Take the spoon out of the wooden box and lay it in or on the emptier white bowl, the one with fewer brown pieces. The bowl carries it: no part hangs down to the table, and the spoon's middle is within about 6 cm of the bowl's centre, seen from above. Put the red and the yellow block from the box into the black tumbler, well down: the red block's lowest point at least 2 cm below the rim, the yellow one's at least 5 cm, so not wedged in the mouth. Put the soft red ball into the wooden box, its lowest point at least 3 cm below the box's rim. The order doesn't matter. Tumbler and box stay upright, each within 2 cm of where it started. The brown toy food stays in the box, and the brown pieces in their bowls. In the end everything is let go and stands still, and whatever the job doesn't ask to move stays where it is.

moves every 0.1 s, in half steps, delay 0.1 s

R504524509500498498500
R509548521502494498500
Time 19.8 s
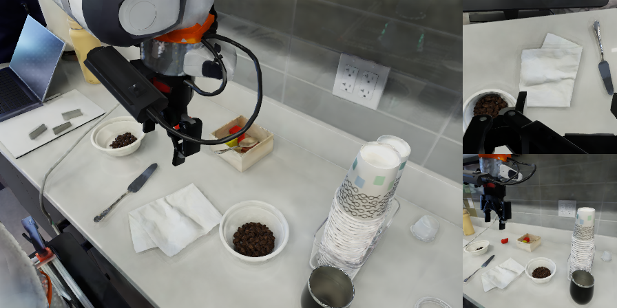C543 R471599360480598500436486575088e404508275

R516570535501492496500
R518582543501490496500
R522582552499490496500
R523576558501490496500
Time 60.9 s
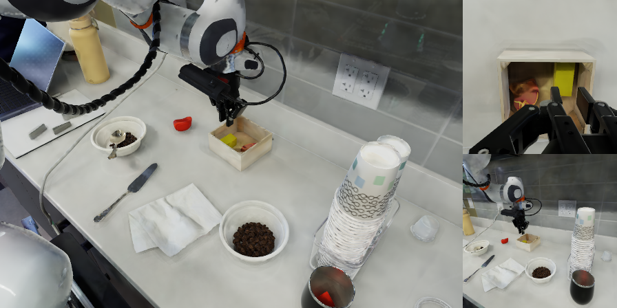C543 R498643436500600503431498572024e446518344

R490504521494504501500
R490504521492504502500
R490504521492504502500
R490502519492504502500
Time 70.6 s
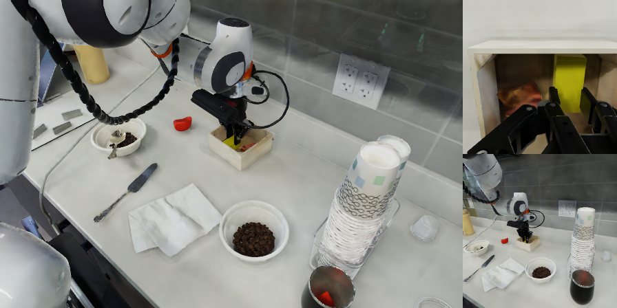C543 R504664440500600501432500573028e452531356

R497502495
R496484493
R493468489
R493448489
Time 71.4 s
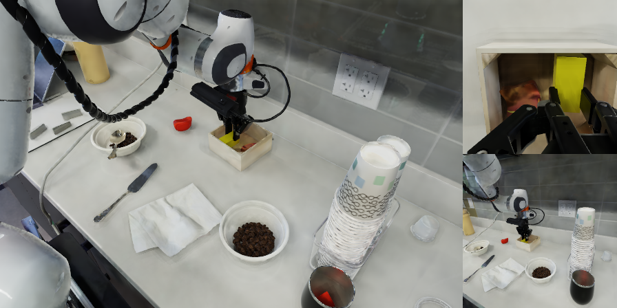C543 R503658439498600499432499573028e451528354

R505396493
R506422490
R508448488
R507470486499500494490
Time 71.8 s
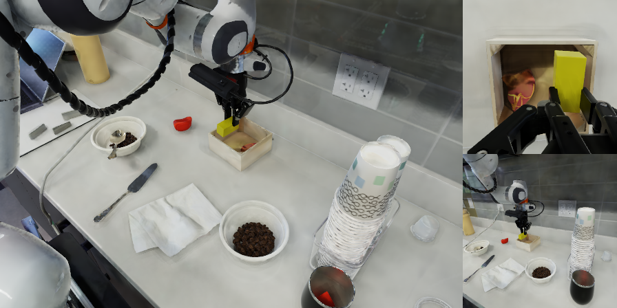C543 R502645440497600501432497573028e450524350

R507482486498500492490
R507484486498500492490
R507484486499500494490
R502486489
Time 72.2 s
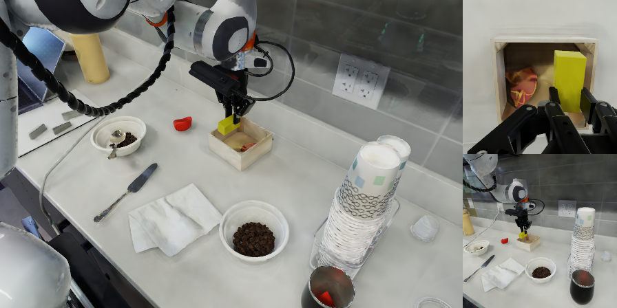C543 R504644440499600500431499572028e449523349

R496490491
R494494493
R493498497
hold
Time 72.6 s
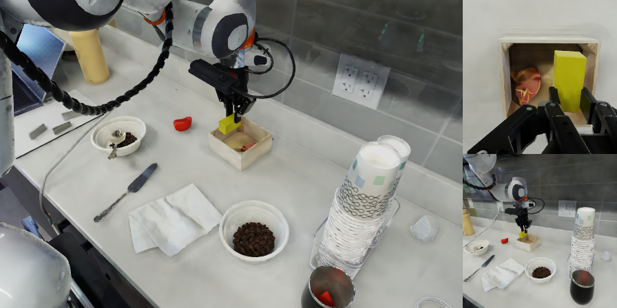C543 R503643439500600500431500572028e449522348

hold
R505504503
R505504503
R505502503
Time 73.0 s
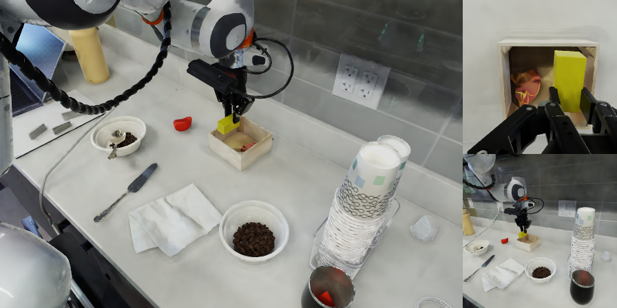C543 R503642438500600500431500573028e448522348

R503502505
R503502505
R503502505
R503502505
R503504503
R501504504
R501504504
R500504502
R505500476505498497490
R512494452509494494490
R514488425513490493490
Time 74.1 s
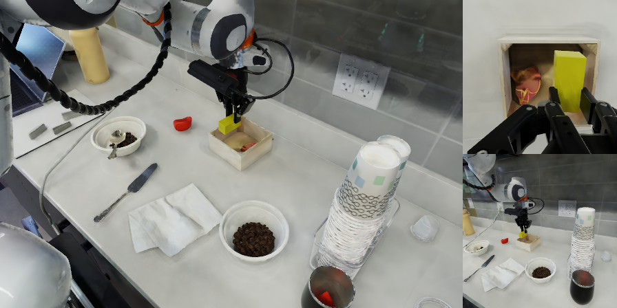C543 R504643438502600502432500573028e448521346

R513478403515486493490
R509468393517486492490
R503462388519486492490
R500462389519486492490
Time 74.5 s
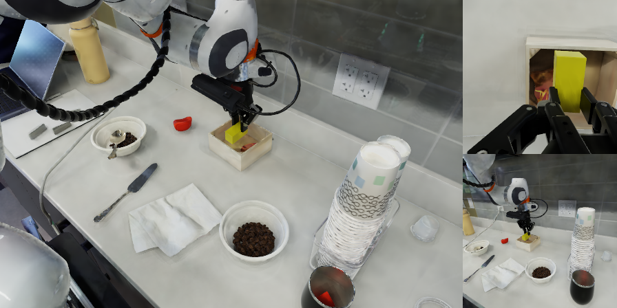C543 R509643427506599509428498569028e447515339

R498464390519484492490
R496466392519484494490
R497468394519486494490
R497468398521486493490
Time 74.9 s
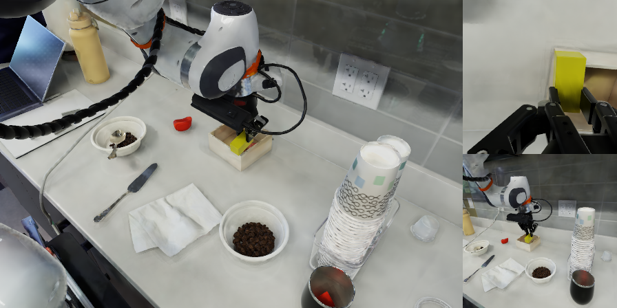C543 R511640413511598518423497564028e445509328

R498468400521486493490
R498468402521486493490
R500468402521486493490
R501468403521486491490
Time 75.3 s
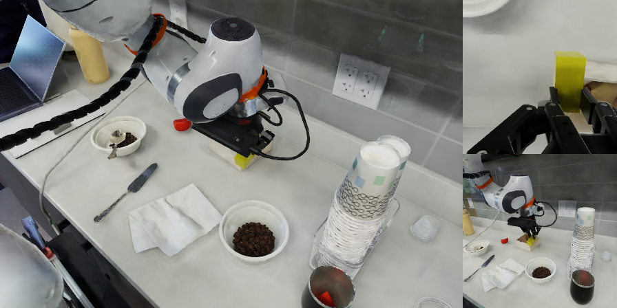C543 R513638402513596526420494560028e442506319

R503468405521486491490
R504468407520486489490
R506466406520486489490
R504466409520486489490
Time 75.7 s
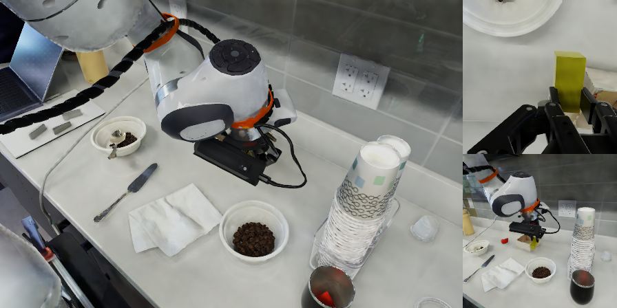C543 R516635387515592536416493554028e438503310

R503466413520486489490
R502464418522484489490
R499464422524484488490
R500464426526484490490
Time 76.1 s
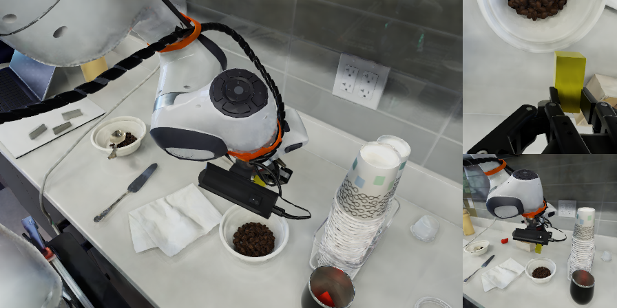C543 R519633374518589542413494549028e435502301

R498464429527482492490
R499464433529482491490
R501462434530482489490
R506460435532482489490
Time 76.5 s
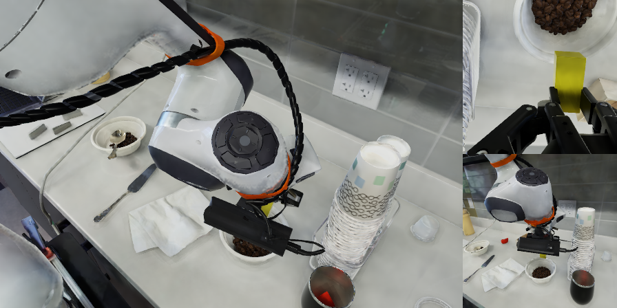C543 R521631361519584550410494543028e433502291

R510458434534480486490
R516456433534480486490
R519456432535480484490
R526458433530484487490
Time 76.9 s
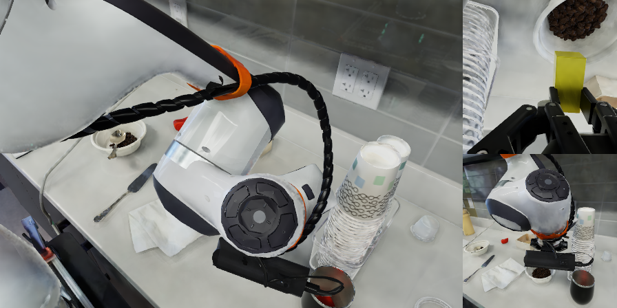C543 R523629348518576563406494535028e430504280

R532458431526486488490
R542456433522488487490
R551456433520488487490
R559458435518486488490e522496516
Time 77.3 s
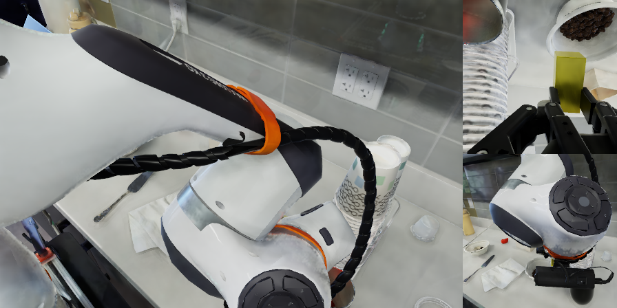C543 R526626338518569570405494530028e428505276

R565464436518486488490e542492533
R574470436516486488490
R580476437513486487490
R588486443513486487490
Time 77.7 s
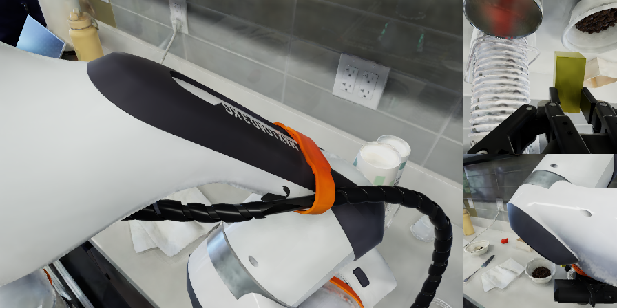C543 R534622327517560578403495524028e434505280

R593494450513486487490
R580524465506488488490
R567556477495490489490
R547576491490490492490
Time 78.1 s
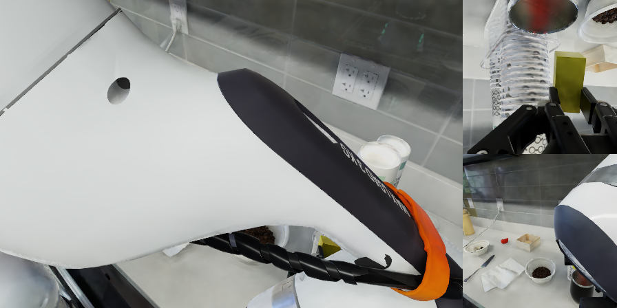C543 R542621321517552584402497522028e448505296

R533580499492492494490
R526568496497494495490
R525552494502496491490
R525540492504498491490
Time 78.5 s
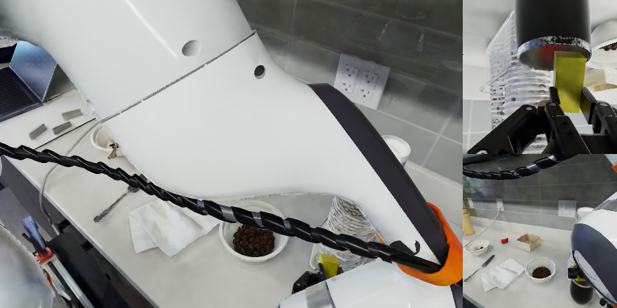C543 R542633321513557581402496519028e461510312

R525534492506498490490
R526518496506498490514
R527504500506498490510e527516500
R528492504506498490510e516508496
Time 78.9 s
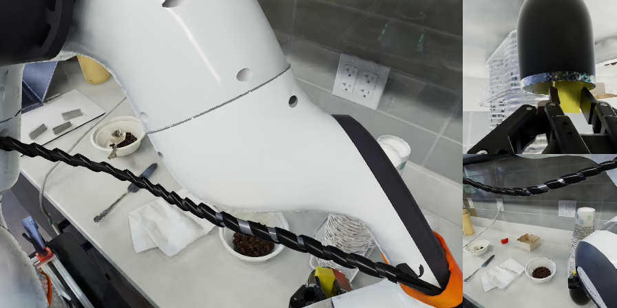C543 R542641319513558581402496519034e468515316

R528484508508500488500
R526482508508500488500
R525482509508500488500
R520484508506498492500
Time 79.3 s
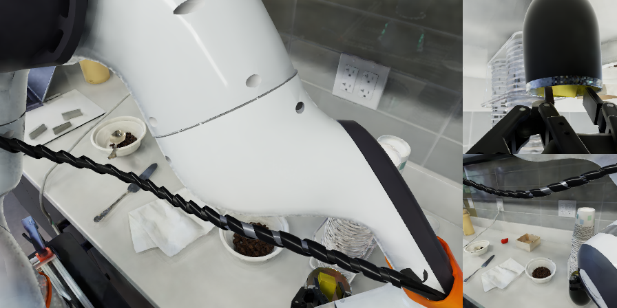C543 R544640319514556581402498518038e469516316

R515488505505500495500
R509494502
hold
hold
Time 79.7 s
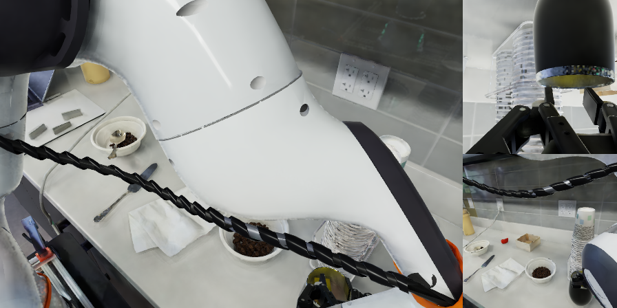C543 R546638320516554583402500518038e469516315

R495486503
R491468504
R491448506
R489428507
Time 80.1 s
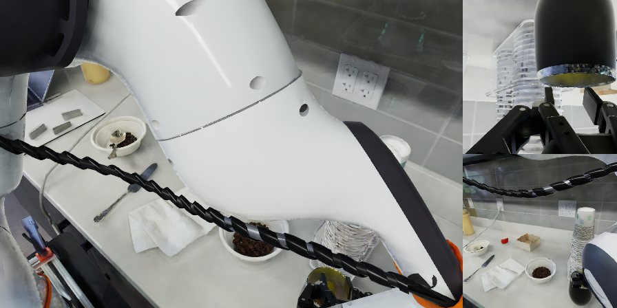C543 R546637320516553583402501518038e467514314

R473428516496494501500
R457436528493490497500
R436460543490480494500
R420480555490474492500
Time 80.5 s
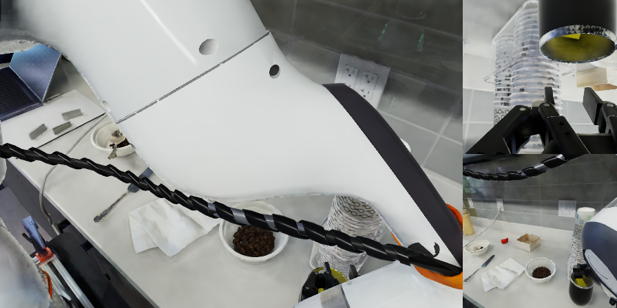C543 R545629322513556582401505512038e459510310

R411496561490470490500
R409506560491470488500
R409508560490468484500
R408508558492468483500
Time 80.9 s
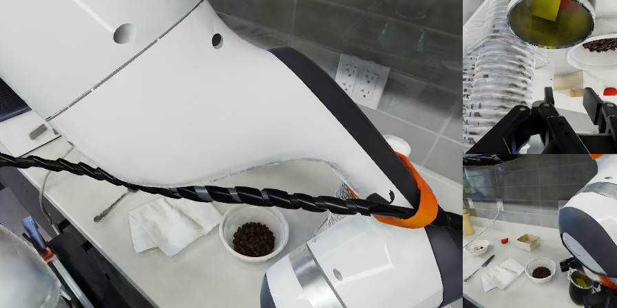C543 R534629331503561579401510496038e450505301

R411508559492468481500
R413506561492466481500
R415506560492466481500e442498415
R415508560490466482500
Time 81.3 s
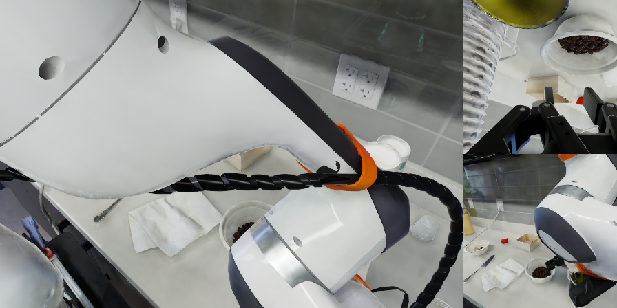C543 R524631339495564576404517479038e443504291

R416510556489466480500
R417512552487466480500
R419512551489468480500
R421512551489468480500
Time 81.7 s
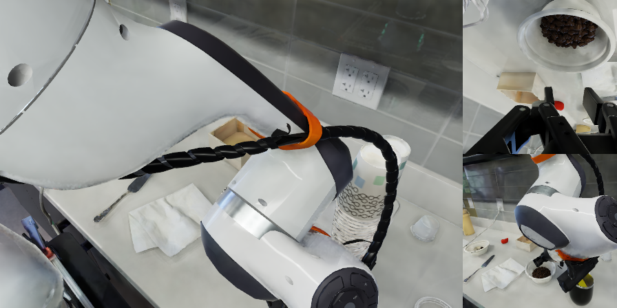C543 R514632347488569572409522464038e439503287

R424514552489466480500
R424514554487466480500
R427516558487464478500e489506461
R429516559487464478500e496506466
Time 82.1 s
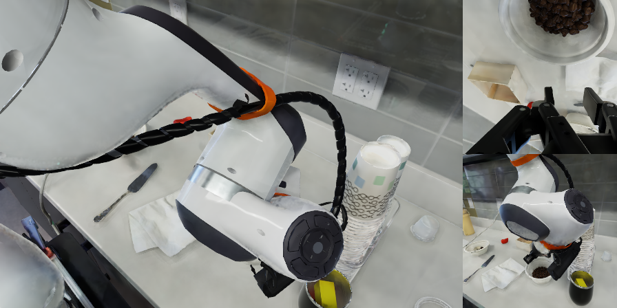C543 R503635356482574565420527446038e436503284

R432516563487464478500
R435514564487466480500
R452510544491476486500
R458510540491478486500
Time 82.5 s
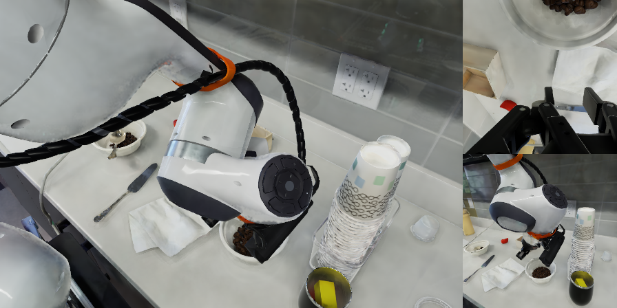C543 R495636366478579557433531432038e436503285

R464512533491480486500
R466514532489480486500e514502497
R474514522492486490500e513504493
R478514519492490492500
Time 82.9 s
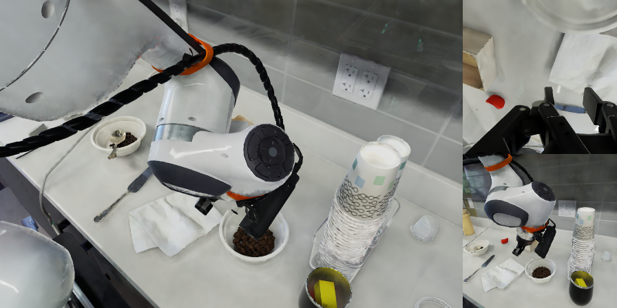C543 R490637372477582553442532425038e437503286

R483512514492492494500
R484512512492494494500
R486512511492494494500
R489512513492494494500
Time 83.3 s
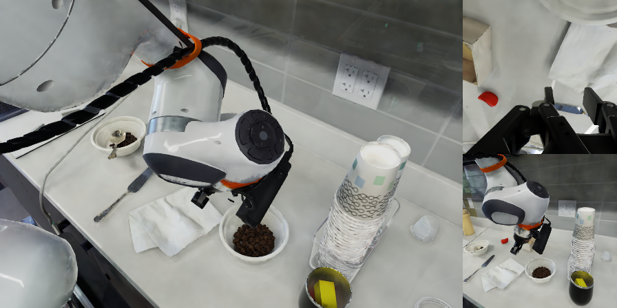C543 R488637375476583551446532422038e438503287

R489512513492494494500
R489512515492494494500e515502503
R492512512492496494500e516502500
R496510509493498495500
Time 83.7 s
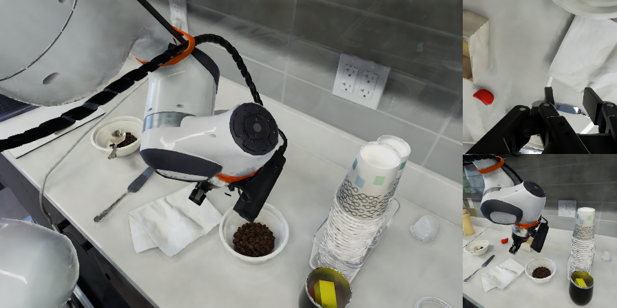C543 R486638377476584549450532420038e438503288

R500508502495500497500
R504506499
R505506497495502497500
R505504497495502497500
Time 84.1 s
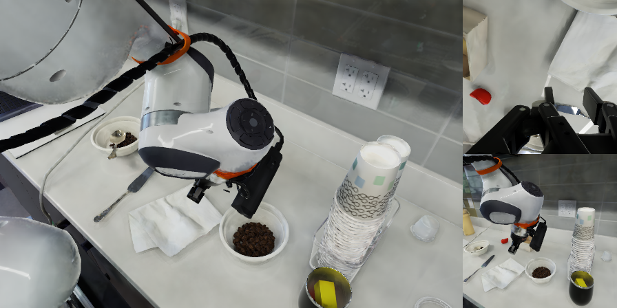C543 R486638378476584548451532419038e439503288

R504504499
hold
hold
hold
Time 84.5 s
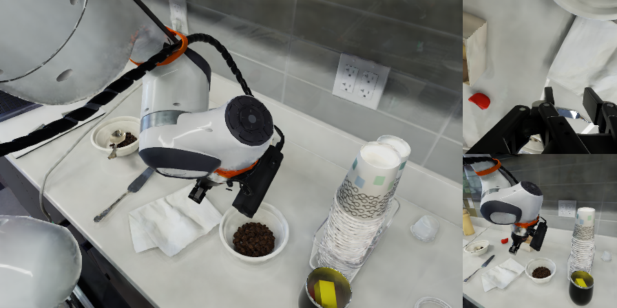C543 R486639378477585547451531419038e440503288

hold
hold
R486502522497492497506
R475506545496484493507
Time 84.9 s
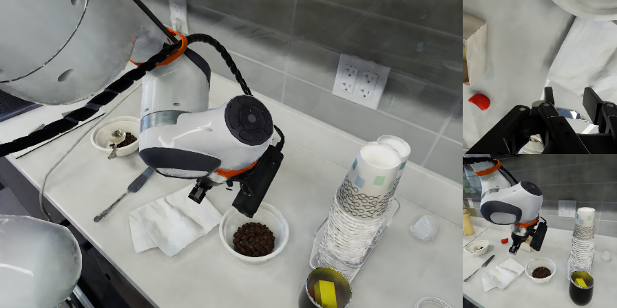C543 R486639378477586546451531419039e440503289

R466510567493478489508
R465514580489474486500
R470518585486472485505
R475522588486474485500
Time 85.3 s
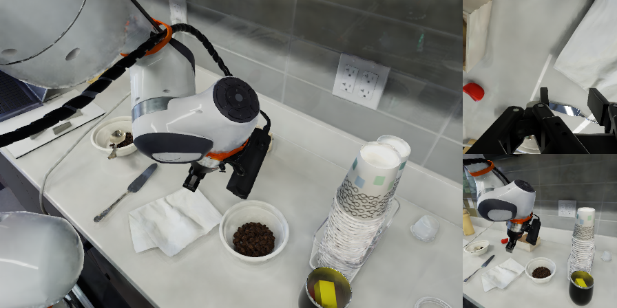C543 R480639387476588542463531413048e440503295

R481526586486474485506
R483528588486476485500
R483528590487476487506
R484528592487476489500
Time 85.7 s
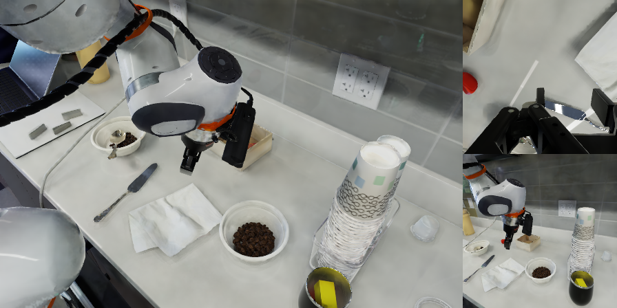C543 R477640399479592534478529407054e438503308

R482528592487476489505
R480528593488474491500
R478528591488474491506
R478528591486474491500
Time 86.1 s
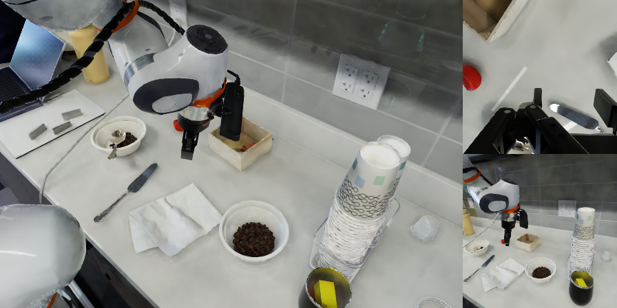C543 R475642412482594527492526404059e434505321

R477530589486472491506
R477530589484472491500
R477532587484472491506
R477532587483472489500
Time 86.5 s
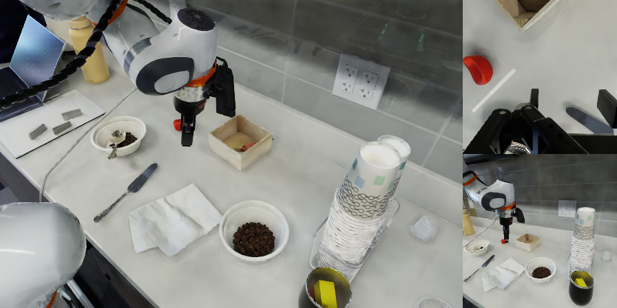C543 R472643425485597521506522403066e430509333

R477532587483472489506
R475534588484474491500
R473534588484474491505
R474536586484474491500e490558582
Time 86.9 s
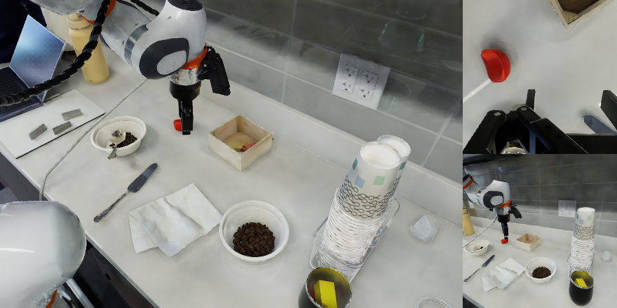C543 R470644436489598515519517403072e427514341

R474536586484472491506e491560580
R472538586484474491500
R477536579484476493506
R481536570485478495500
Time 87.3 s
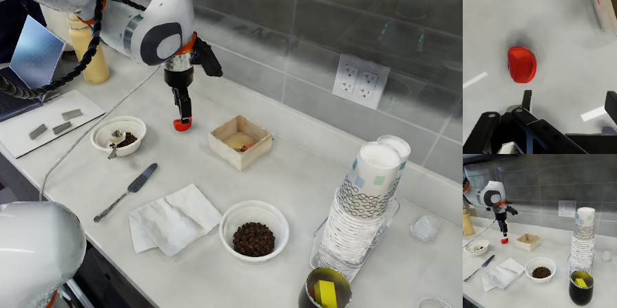C543 R466646450496600509534510407079e424521351

R483536559485482497500
R486534538488488501500
R486532530488490501500
R487532523488490503500
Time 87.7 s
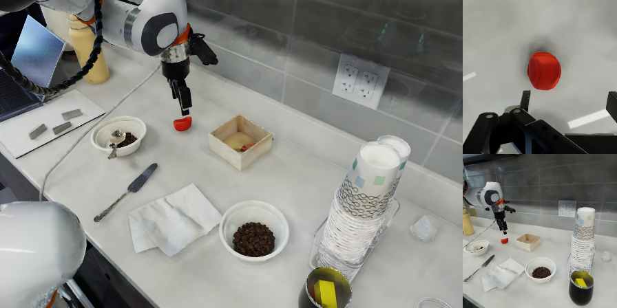C543 R465647457500600506541506409081e422526357

R484528522488492503500
R484528520491492504500
R483528516491494504500e518528525
R483530514491494504500
